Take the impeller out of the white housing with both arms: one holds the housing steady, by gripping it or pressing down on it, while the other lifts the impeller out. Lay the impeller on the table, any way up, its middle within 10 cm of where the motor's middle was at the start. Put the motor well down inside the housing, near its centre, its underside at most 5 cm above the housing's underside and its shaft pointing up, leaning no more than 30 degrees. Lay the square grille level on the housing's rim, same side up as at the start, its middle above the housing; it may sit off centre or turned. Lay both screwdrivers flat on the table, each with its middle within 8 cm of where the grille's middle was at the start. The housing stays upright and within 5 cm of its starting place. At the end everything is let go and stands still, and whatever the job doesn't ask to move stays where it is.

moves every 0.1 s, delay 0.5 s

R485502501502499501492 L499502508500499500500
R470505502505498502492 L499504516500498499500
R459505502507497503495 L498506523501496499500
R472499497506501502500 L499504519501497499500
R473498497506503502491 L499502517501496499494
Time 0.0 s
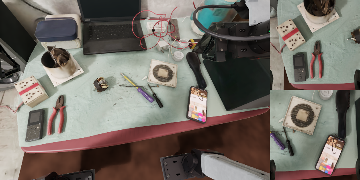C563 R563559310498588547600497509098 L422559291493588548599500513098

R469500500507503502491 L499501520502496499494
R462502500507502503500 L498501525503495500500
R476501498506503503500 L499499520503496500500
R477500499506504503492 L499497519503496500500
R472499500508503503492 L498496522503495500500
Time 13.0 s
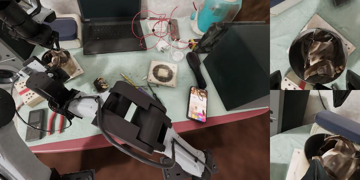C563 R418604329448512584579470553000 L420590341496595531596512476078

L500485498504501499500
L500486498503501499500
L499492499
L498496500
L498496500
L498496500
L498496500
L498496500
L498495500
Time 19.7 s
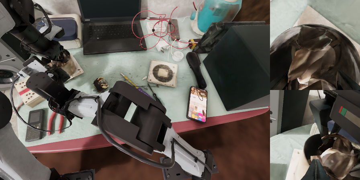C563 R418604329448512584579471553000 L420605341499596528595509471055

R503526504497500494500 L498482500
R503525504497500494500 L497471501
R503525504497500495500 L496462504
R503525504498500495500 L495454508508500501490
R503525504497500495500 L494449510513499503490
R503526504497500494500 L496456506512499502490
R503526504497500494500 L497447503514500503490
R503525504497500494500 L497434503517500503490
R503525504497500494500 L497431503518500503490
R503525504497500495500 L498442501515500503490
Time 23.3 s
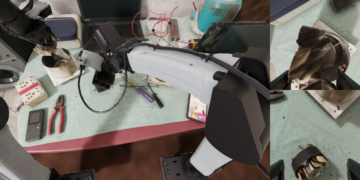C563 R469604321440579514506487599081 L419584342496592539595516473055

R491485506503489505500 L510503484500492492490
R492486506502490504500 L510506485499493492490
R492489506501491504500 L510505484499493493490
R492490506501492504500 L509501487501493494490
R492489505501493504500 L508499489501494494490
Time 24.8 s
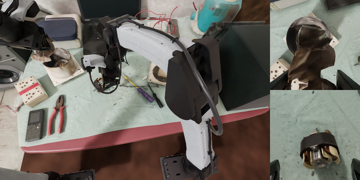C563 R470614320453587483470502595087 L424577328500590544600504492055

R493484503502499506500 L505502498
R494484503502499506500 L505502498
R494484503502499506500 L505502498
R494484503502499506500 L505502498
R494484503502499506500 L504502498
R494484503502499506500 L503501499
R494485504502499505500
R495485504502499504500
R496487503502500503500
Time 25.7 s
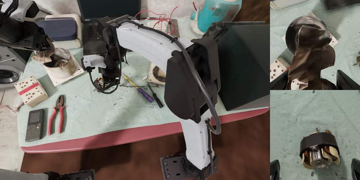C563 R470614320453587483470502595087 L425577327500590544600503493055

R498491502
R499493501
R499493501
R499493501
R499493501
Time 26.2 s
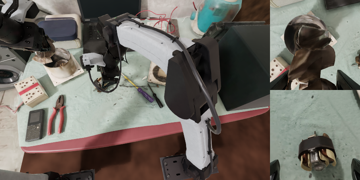C563 R469612321450585484469500595087 L425577327501590544600502493055

R499493501
R499493501
R499493501
R499493501
R499494501
R500496500
R500497500
R501497500
R501498499506496497500 L501501488500494495490
R501498499512492494500 L501502477500488490490
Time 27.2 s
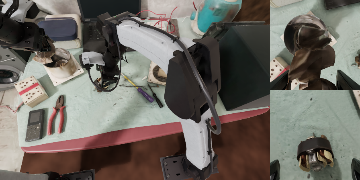C563 R468611321449585484469499595087 L425577327501590544600502493055

R502499499517488492500 L501500469501483485490
R502498499520486490500 L500498468502480483490
R500501497519487491500 L497500467502477482490
R499505497517489493500 L498503468501477482490
R501514495511493494500 L499504468500477481490
R502524494505496494500 L499504469500478481490
R501528493503498495500 L499503469500478481490
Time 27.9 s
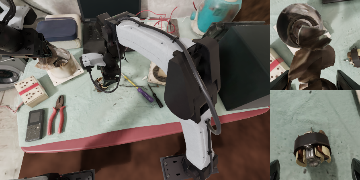C563 R470612322455589489461492592087 L427578318506589545599491505055

R500531492501498496500 L499503470501478481490
R500535490500498496500 L499503470501478481490
R499537490499499496500 L500504469500478481490
R499541489498499495500 L499503481500485486490
R499546487497499494500 L499503492499491490490
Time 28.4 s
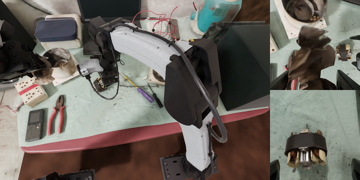C563 R468617324458591499453479586087 L428578302512586550588468534055

R500542486496499494500 L499504498498496494490
R502537484496499493500 L498506499497497496490
R504528486496499493460 L497506499497498497490
R503521488497500495460 L496506499497498498490
R503520490498500495460 L496506499497498498490
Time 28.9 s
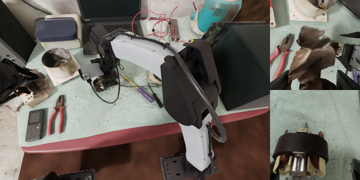C563 R466623325456590502453475585087 L428577293515582556574453548055

R503519490498500495460 L496506499497498498490
R503519491498500495460 L496506499497499498490
R503519490498500495460 L496506499497499498490
R503519491498500495490 L496506499497499498490
R503519491498500495490 L496506499497499498490
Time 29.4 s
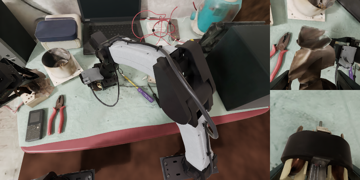C563 R466627323458591500452478585062 L429577294516581556573452549055

R503519491498500495490 L495506499497499499490
R503519490498500495490 L495506499497499499490
R505510492498500495490 L495506498497498499490
R508500493498500495490 L495506498497498499490
R510490495498500496490 L495506498497498499490
R511481497499500496490 L495506499497499499490
R506472501498502505490 L495506499497499499490
R500463504497503514490 L496506499497499499490
R498454505495505521490 L496506499497499499490
R496446502494506526490 L496506499497499499490
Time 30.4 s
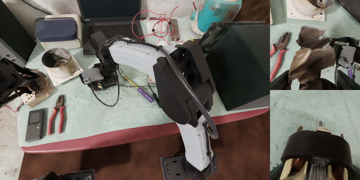C563 R467627322460591498452481586062 L429577294516581556572452549055

R494439499493507529490 L497506499497499499490
R493435496492506530490 L497506499497499499490
R494439494491505528490 L507514505498496496490
R496444493492505526490 L518524511498493493490
R496448493492504524490 L526528513498490491490
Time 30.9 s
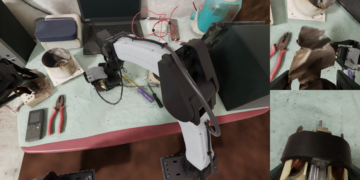C563 R471623323451587493459485590062 L428578293516581556572452550055

R498449493492503523490 L530526512498488491490
R500448494493503524490 L529524512498485491490
R502448494494503524490 L527524512498485491490
R506447494493503524490 L527524512497483490490
R508446493492503525490 L528523512497482489490
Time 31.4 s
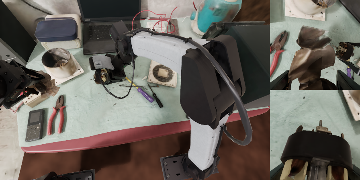C563 R471614324432573491471485594062 L433584296519581556568448552055

R507450493493502523490 L523518509497484491490
R508450492492502523490 L523519509497483491490
R509450491492501525490 L526521511498483491490
R509452490492501522490 L523520509497485492490
R514451490491501523490 L520526510495483491490
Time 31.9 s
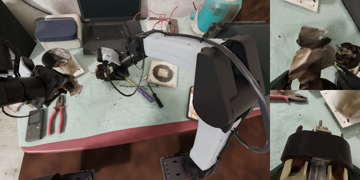C563 R474607326418557492481487597062 L447593303522577560554440559055

R516449491490501525490 L520528515497481490490
R513455489491499521490 L513524511496485492490
R516456487488499520490 L508527509495489496490
R515458487489499521490 L505525513497493499490
R515462486488498517490 L506522511498496501490
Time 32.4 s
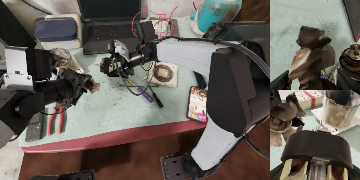C563 R479600329406535497493490599062 L460600308523573564534432565055

R511470484485496509490 L504524506497497502490
R506476485489496505490 L503521506499498502490
R503476488497496504490 L502521505498498503490
R503477489501497503490 L501519503498498503490
R503477490503497503490 L500516502498498503490
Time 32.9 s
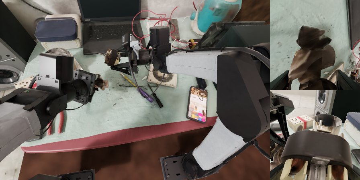C563 R484592330401512501500493600062 L465608312522574564523432570055

R503477491504497503490 L499514501499499502490
R503476491504497503490 L499515500
R503476492504498503490 L499516500498499503490
R503475492505498504490 L499516500498499503490
R503475492505498504490 L499513500
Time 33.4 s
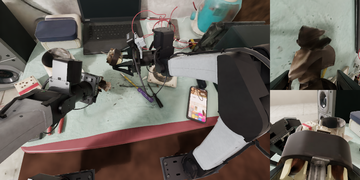C563 R484592329401511499499506600062 L466614314521574564522432570055

R503476492505498503490 L500510500
R503477492504497503490 L500508500
R503477492505497503490 L500507501
R503476492505497503490 L499507501
R502476493506498503490 L499507500
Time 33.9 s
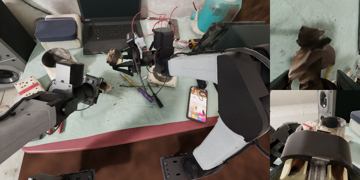C563 R484592328401510499499506600062 L466617314521574564522433571055

R503475493506498503490 L499506500
R502475493507498503490 L499506500
R502475493507498503490 L499506501
R503475493507498503490 L499506501
R502476493507498503490 L499506501
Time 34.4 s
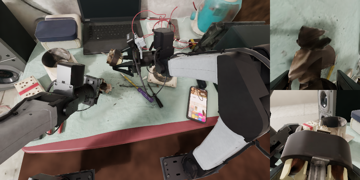C563 R484592328401511498499508600062 L466618314521574564522433571055

R502476493507498503490 L499506501
R502476493507498503490 L499506501
R502476493507498503490 L500505500
R502476493507498503490 L499505499
R502476494507498503490 L499504499
R502479494506498503490 L499504499
R502487495504498502490 L499504499
R501494497 L499504499
R501495498 L499504499
